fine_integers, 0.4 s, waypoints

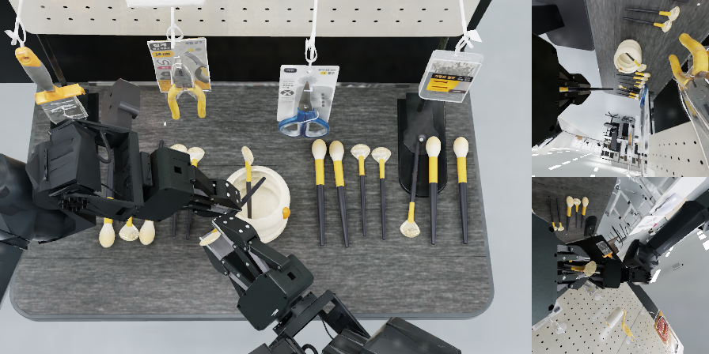R 419 60 283, 70 71 9, 34 -44 83, 26. L 466 57 269, 8 -76 -64, 20 -62 76, 7. Camera 132 -9 1143, 39 2 -92, 5 -100 0
41852,5996,28336,12831,15766,22086,2629,46593,5684,26917,22490,2702,-169,716

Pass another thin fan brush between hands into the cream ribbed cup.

42861,6691,28242,12894,15756,22051,0,46560,5650,26942,22491,2713,-160,0
